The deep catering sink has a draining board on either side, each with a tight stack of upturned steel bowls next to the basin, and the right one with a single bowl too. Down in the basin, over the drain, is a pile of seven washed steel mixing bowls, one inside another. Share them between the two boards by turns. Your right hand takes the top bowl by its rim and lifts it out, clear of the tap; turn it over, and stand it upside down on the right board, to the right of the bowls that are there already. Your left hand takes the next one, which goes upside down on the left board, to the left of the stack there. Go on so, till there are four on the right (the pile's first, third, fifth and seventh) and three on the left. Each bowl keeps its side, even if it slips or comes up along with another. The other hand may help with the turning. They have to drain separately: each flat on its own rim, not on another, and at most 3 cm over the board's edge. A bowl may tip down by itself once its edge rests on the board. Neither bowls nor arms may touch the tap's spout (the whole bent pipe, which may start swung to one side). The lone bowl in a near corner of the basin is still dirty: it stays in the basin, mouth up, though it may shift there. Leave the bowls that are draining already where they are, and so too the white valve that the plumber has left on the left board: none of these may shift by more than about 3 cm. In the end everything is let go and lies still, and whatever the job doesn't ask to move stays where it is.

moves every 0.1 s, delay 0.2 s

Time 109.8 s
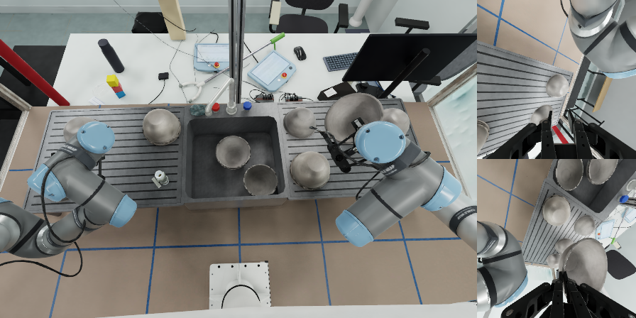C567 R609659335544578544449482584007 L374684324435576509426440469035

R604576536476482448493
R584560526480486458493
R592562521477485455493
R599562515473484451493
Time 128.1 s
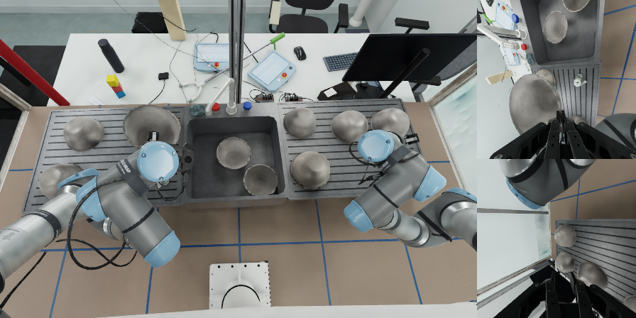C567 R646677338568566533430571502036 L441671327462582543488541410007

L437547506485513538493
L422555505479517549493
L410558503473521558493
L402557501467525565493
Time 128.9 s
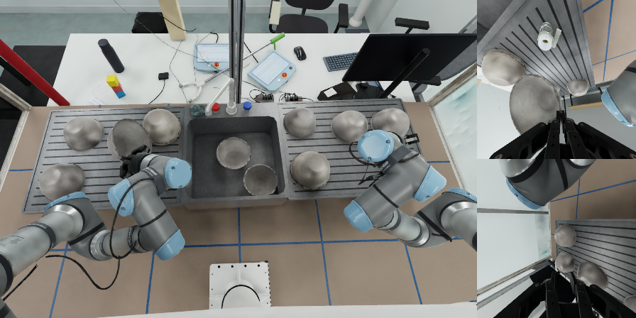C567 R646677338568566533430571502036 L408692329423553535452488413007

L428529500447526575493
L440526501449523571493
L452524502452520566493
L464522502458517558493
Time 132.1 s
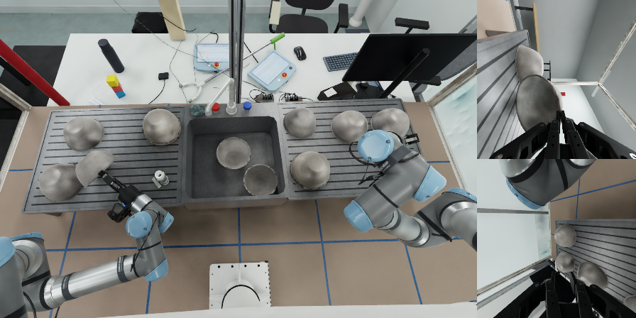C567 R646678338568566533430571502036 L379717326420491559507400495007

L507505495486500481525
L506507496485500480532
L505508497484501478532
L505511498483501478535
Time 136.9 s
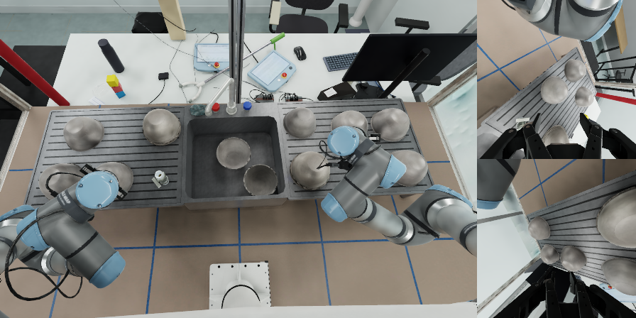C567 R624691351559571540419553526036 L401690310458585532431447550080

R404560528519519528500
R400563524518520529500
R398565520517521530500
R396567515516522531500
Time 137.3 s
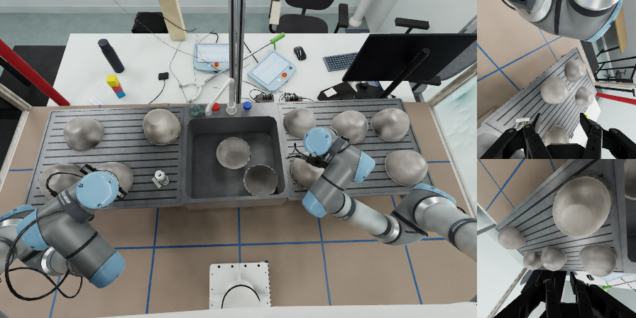C567 R601705360548576545415526547036 L401690309458585532431447550080

R395568509514523532500
R395568504513523533500
R395567498511524533500
R397566493509524533500
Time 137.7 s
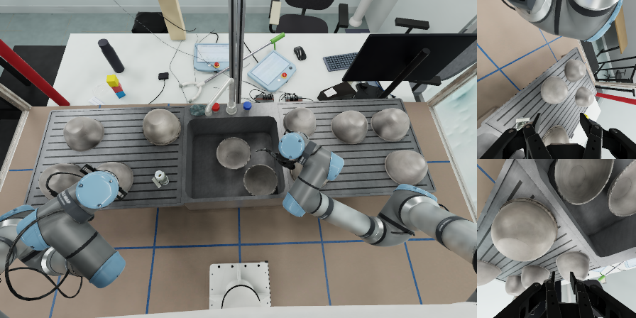C567 R576721363536580548423497563036 L401690309458585532431447550080

R399564489507524532500
R403562485505524531500
R407559481504523530500
R412556478502523528500
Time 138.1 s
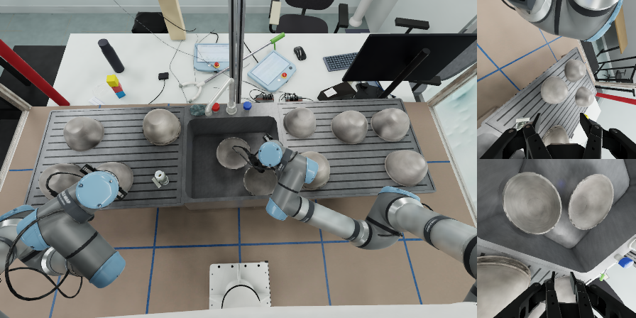C567 R552737362523584549441472576036 L401690309458585532431447550080

R418552476501522527500
R424548474500520525500
R431543474499519523500
R439538475498517520500
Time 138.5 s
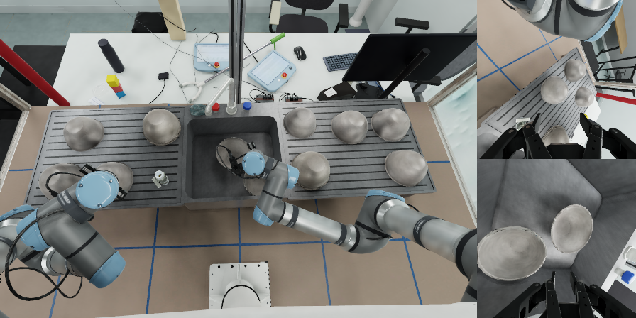C567 R533750358513587547462460583036 L401690309458585532431447550080

R447532477498515517500
R455527479498512515500
R464521483498510512500
R474515487499507508500
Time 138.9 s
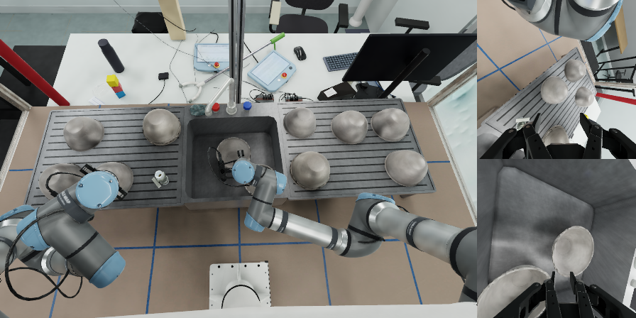C567 R516761351503589545485456589036 L401690309458585532431447550080

R483509492499504505500
R490505495500502503500
R494502497
R496501498
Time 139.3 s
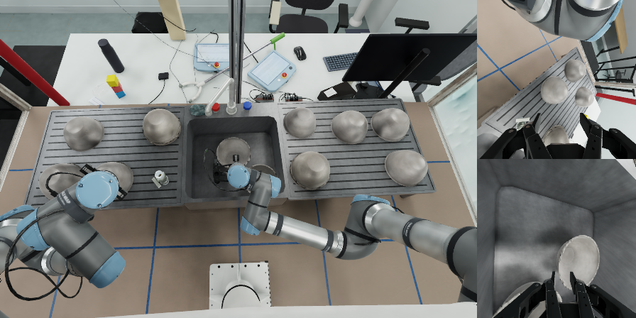C567 R510765348499590544494456590036 L401690309458585532431447550080

R497500499
hold
hold
hold
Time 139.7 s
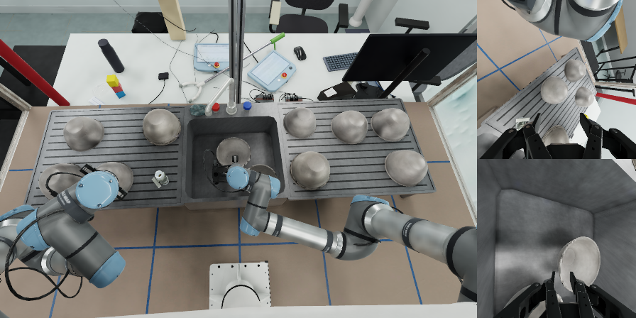C567 R508765347498590544496456590036 L401690310458585532431447550080

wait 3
R500504503
R500509505499500500500
R499513507
R499516508
R499517510498501500500
R499518510
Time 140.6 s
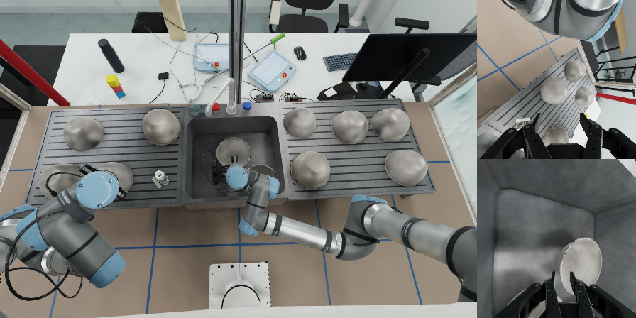C567 R508767348498590543495456590036 L401690310458585532431447550080

R499516509
R500514509
R500510507500500500464
R500507506500500500464
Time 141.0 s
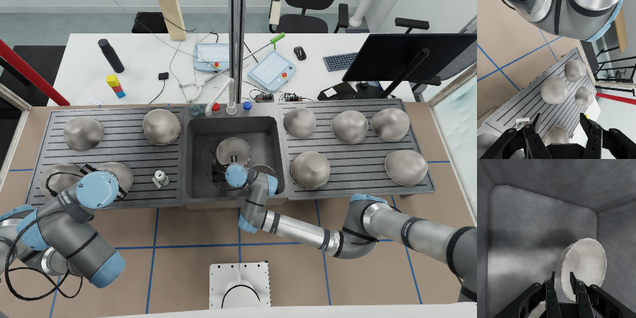C567 R507772349498591542496458591036 L401690310458585532431447550080

R501504504500500500464
R501503503
R501501503500500500476
R501499502500500500492
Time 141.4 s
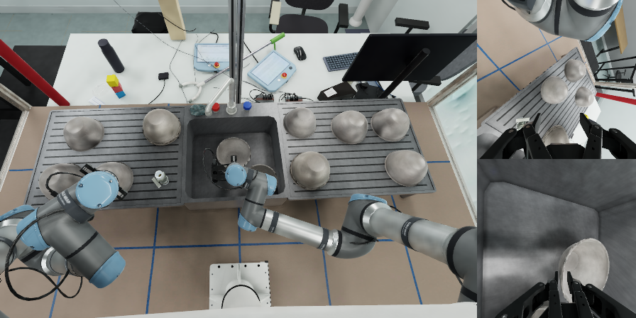C567 R507774351498591542496458591024 L401690310458585532431447550080

R501490500500500500492
R501480498500500500492
R502463493
R502449489
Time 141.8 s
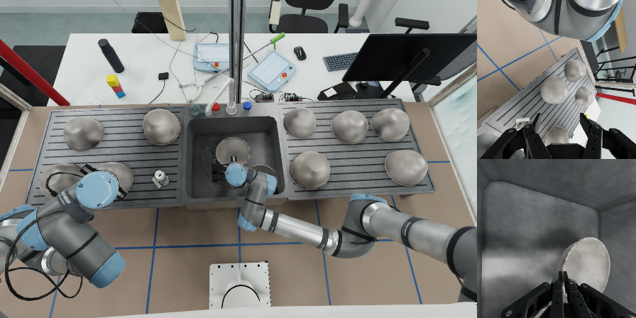C567 R507774351498591542496458591008 L401690310458585532431447550080

R503436481
R505427474
R508421469
R511418466
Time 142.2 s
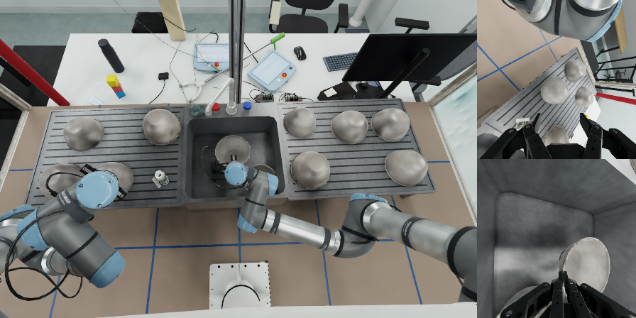C567 R507765349498591542496458591008 L401690310458585532431447550080

R521419464
R530421464
R526441473
R537446474500500498492
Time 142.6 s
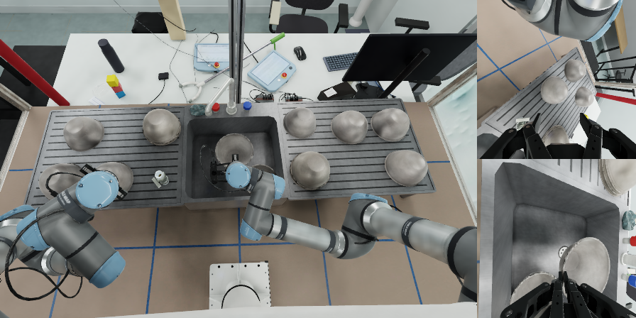C567 R508746341498591542496458591008 L401690310458585532431447550080

R544448476500500496492
R554445476500499494492
R562442477500499491492
R566439481500499490492
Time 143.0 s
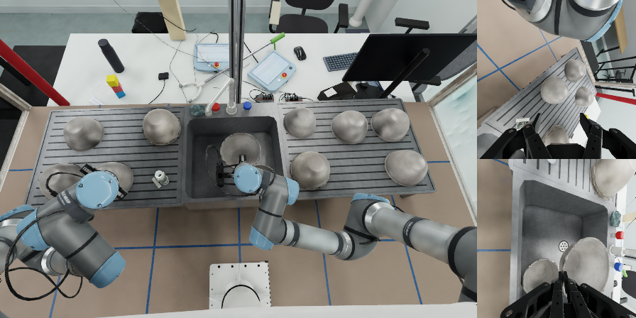C567 R517729333499591542495458591008 L401690310458585532431447550080

R552453487500499492492
R553452491500499491492
R553449494500499491492
R556441497500499490492
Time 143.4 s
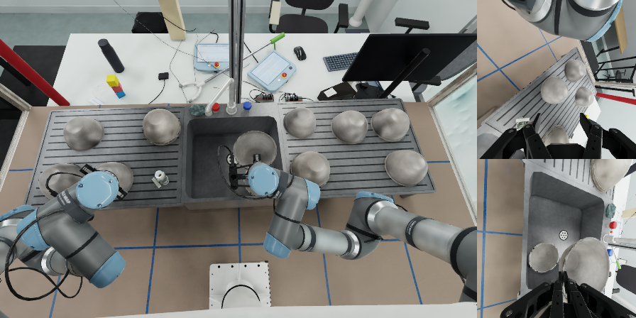C567 R531716329505591542491458591008 L401690310458585532431447550080

R560436498500498489492
R563433499500498488492
R549448499500499491492
R550447500500499491492
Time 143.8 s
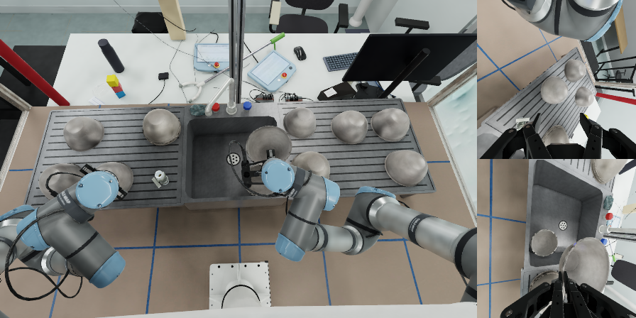C567 R544703328512590542486459590008 L401690310458585532431447550080

R551446500500499491492
R556441500500499490492
R561436501500498489492
R563435501499498489492
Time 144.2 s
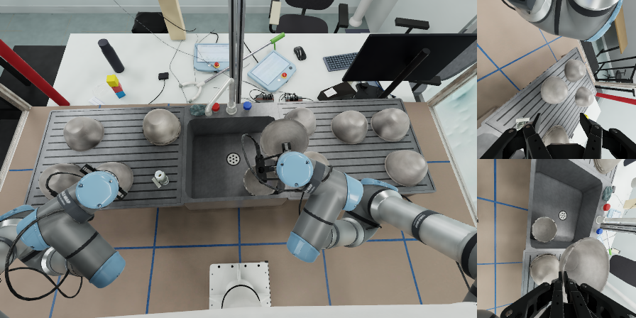C567 R556689328519589542482461590008 L401690310458585532431447550080

R563435501499498489492
R557442501499499490492
R551449501500499491492
R537464500500499494492
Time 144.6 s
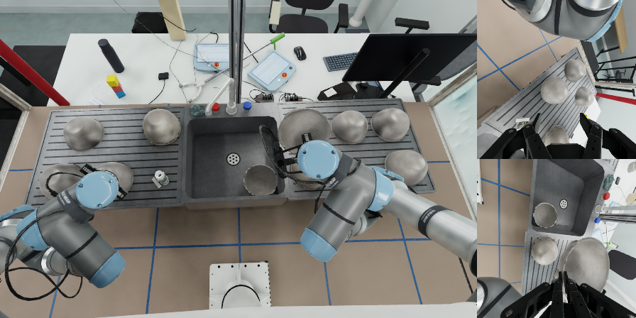C567 R571674329526587543477463590008 L401690310458585532431447550080

R524476500500500496492
R514487500
R507493500
R504496500
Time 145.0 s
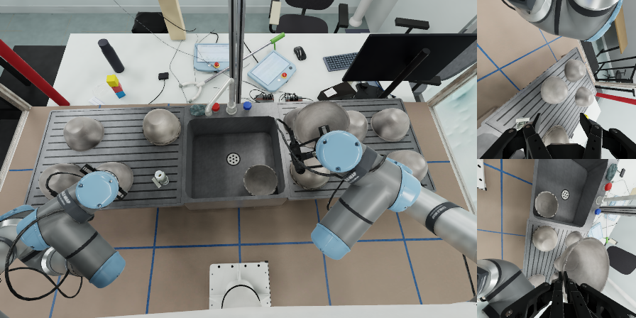C567 R580665329531585543474464590008 L401690310458585532431447550080

R502498500
R502499500
hold
hold
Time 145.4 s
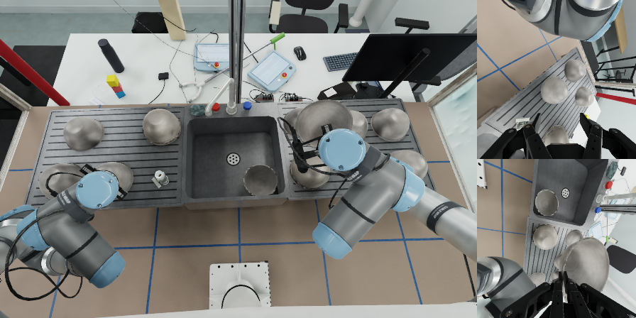C567 R581663329532585542474465590008 L401690310458585532431447550080

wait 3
R503504501500499498492
R512512504498497493492
R526524509496494484492
R543538513492491474492
R561551516488487463492
R577561517483483452492
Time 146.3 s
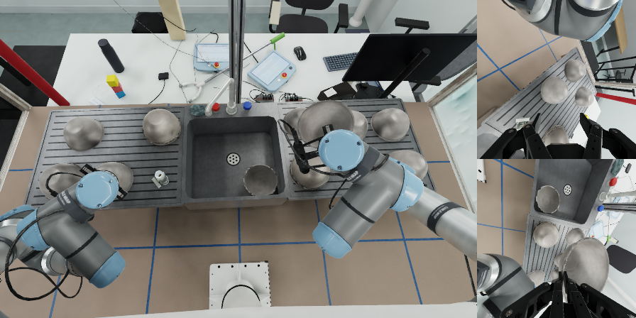C567 R583664330534584543472466590008 L401690310458585532431447550080

R591567516478479443492
R600567514472475436492
R604564511466472430492
R603559509461471427492
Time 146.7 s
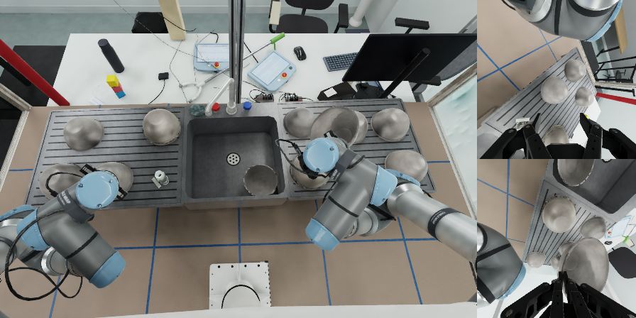C567 R602679335559570539451492587008 L401690310458585532431447550080

R598552507457470425492
R589546506455471424492
R579540506454472426492
R567535505455475429492
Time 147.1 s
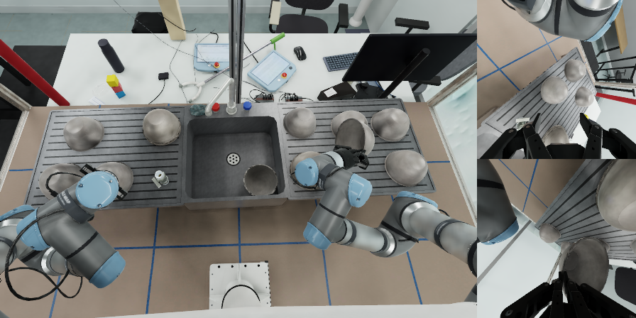C567 R624692337581543540443541572008 L401690310458585532431447550080

R554530505458477435492
R542526504463481443492
R531522503469485453492
R521517502477489465492
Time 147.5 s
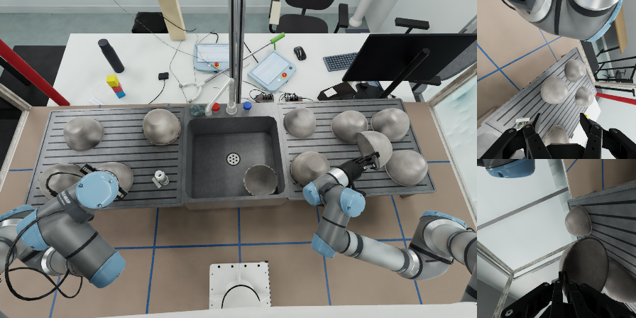C567 R645703339585503552477592532008 L401690310458585532431447550080

R513511501485493477492
R507507500491496487492
R503504500496498493492
R501503500498499496492
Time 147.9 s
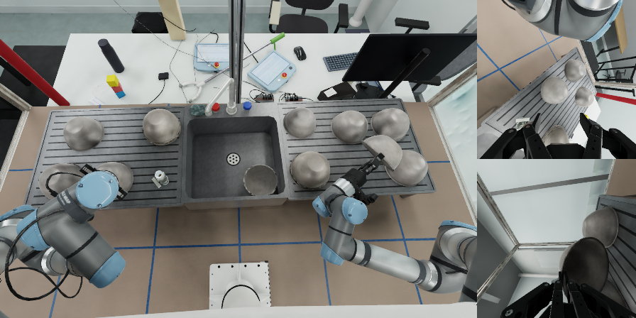C567 R651707340578488562506599512008 L401690310458585532431447550080

hold
hold
hold
hold
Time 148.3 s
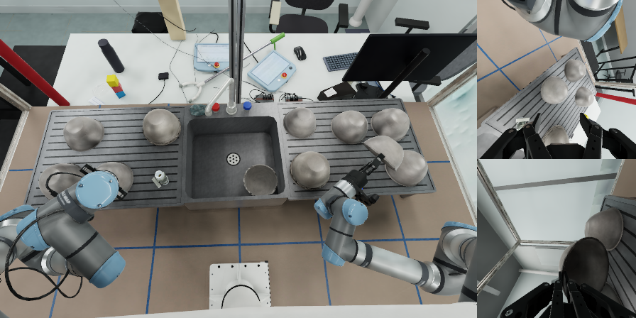C567 R652707340576486563510599509008 L401690310458585532431447550080

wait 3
R499504500
R498509499499500501492
R497513499
R497517498
R497518498
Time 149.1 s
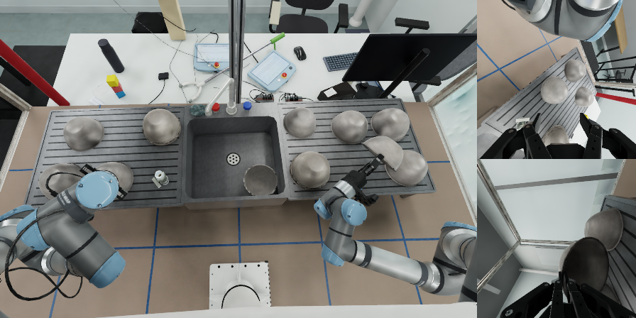C567 R651709340576486563511599509008 L401690310458585532431447550080

R497519498499499501492
R495518496
R494517495498499502492
R492515492
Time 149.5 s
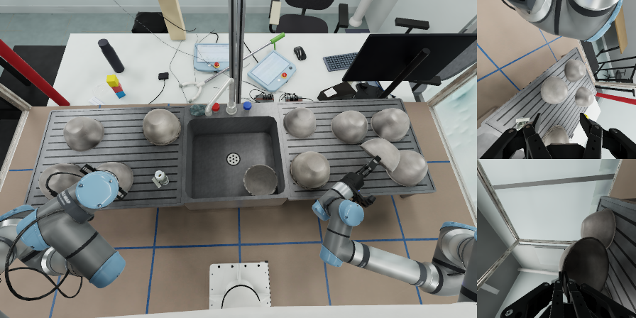C567 R651712339576486563511599508008 L401690310458585532431447550080

R490514491
R491510491496500505492
R491508492494501508492
R492506493491501512514
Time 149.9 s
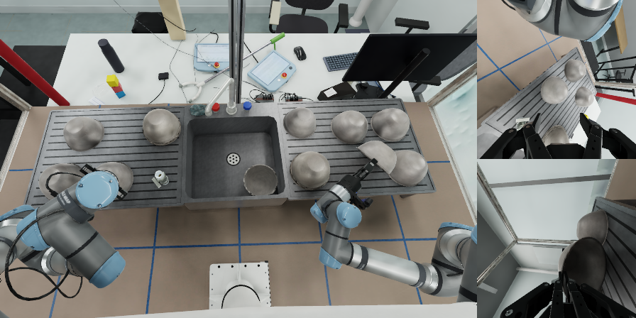C567 R649716338576488564509599507008 L401690310458585532431447550080

R493504494489501514508
R493505494487500516525
R494505495486500518524
R495507496484500520537
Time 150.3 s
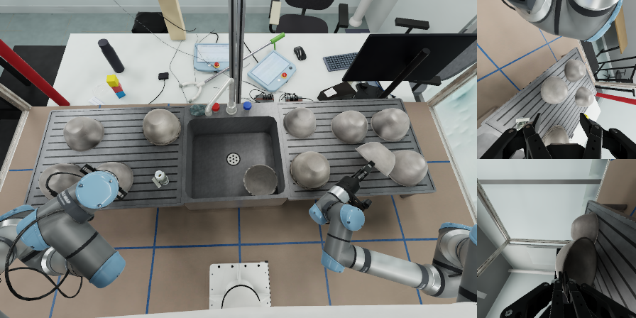C567 R647718336577499564501600500011 L401690310458585532431447550080

R496508497483500521531
R496511497483500521539
R496513498483500521533
R495515497485500519535
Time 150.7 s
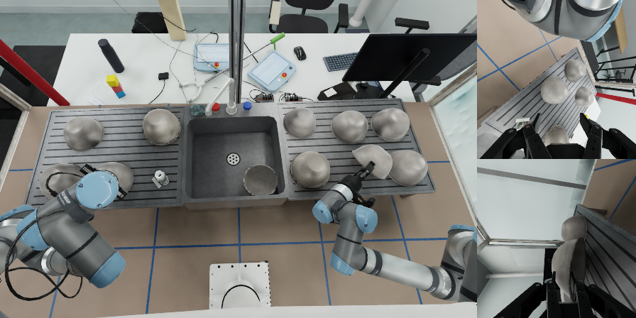C567 R646720335576519563486598487038 L401690310458585532431447550080

R494517496487500517529
R492517495488499515520
R491518494489499514514
R489514491489500514508
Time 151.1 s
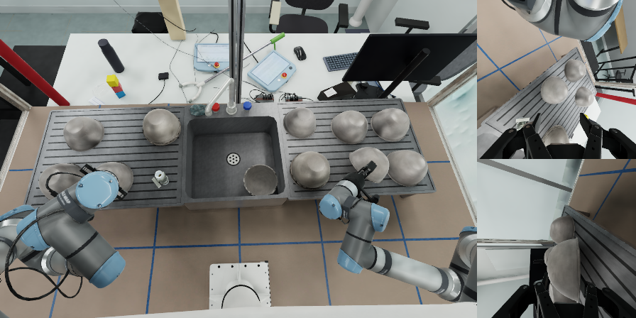C567 R645724334571539559471592475070 L401690310458585532431447550080

R487511489489500514500
R486504488490500513500
R485497488491500512500
R484489487492500511500
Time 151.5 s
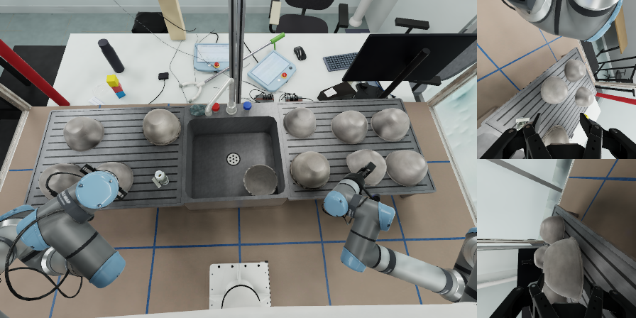C567 R642728332566552554461585466081 L401690310458585532431447550080

R482483486493500509500
R478471484492500510500
R475462481492500511500
R473446479490500513500
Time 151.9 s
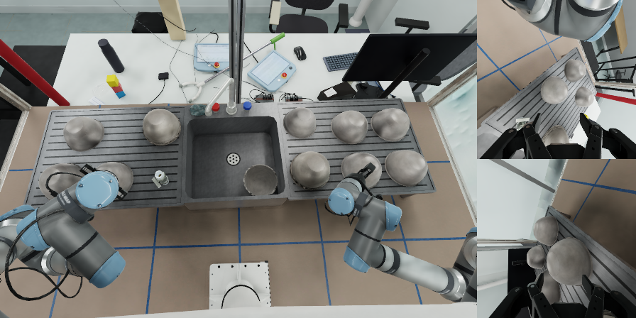C567 R638726329561562550453579460082 L401690310458585532431447550080

R471434478489500515500
R474424479488500516500
R477418481487500517500
R483422486488500515500
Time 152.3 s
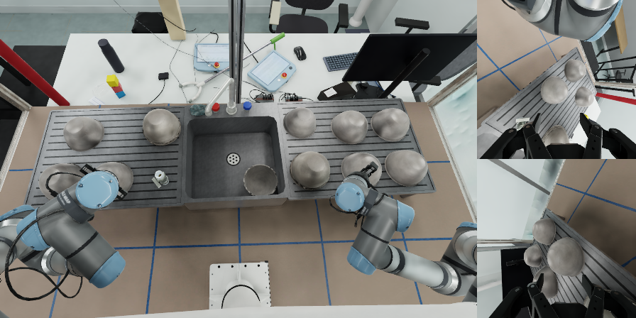C567 R632715324555571544446570454082 L401690310458585532431447550080

R488428490489499514500
R492448493492499510500
R495466496495499507500
R497480498498499504500
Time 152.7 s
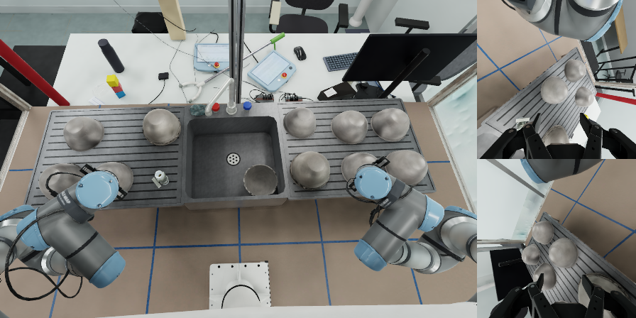C567 R628697320545582536438558447082 L401690310458585532431447550080

R499490499
R500494499
R500497500
R500498500
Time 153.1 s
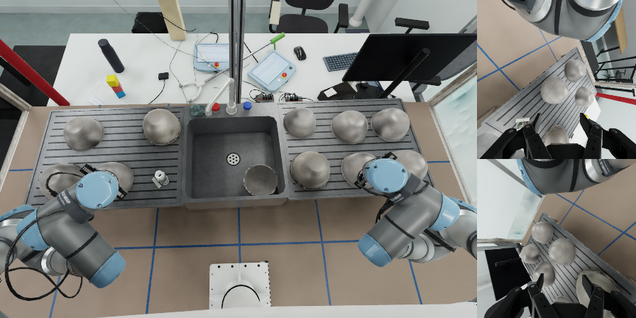C567 R627691319542585534436553445082 L401690310458585532431447550080

hold
hold
hold
hold
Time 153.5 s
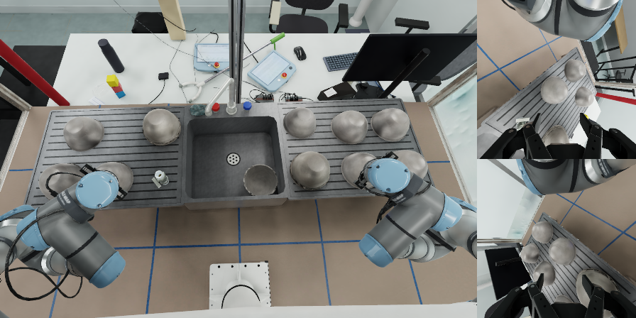C567 R627690319541585534435553445082 L401690310458585532431447550080

hold
hold
hold
hold
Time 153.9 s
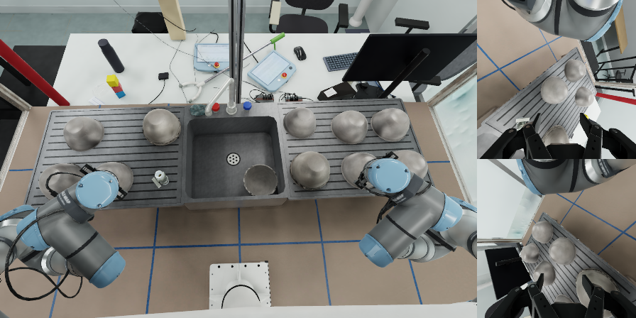C567 R627690319541585534436553445082 L401690310458585532431447550080

hold
hold
hold
hold
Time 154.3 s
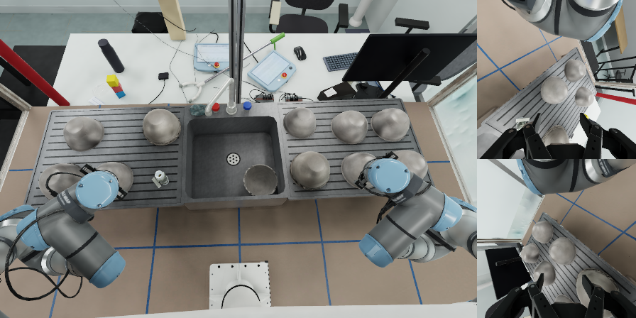C567 R627690319541585534436553445082 L401690310458585532431447550080

hold
hold
hold
hold
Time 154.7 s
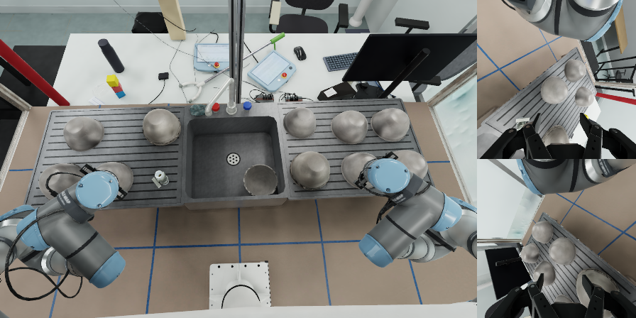C567 R627690319541585534436553445082 L401690310458585532431447550080

done
